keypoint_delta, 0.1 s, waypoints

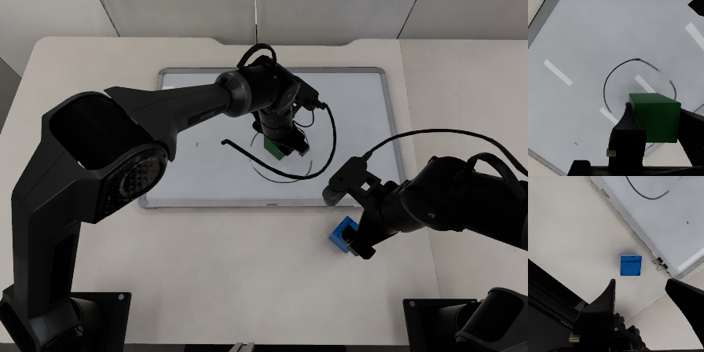R 174 537 139, -6 100 6, 70 0 71, 79. L 34 589 332, 10 99 11, 71 0 -71, 48. Camera 645, 0 92 40, 100 0 0

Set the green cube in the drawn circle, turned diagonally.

R501500500496499496502499503 L499498501470500533532500471
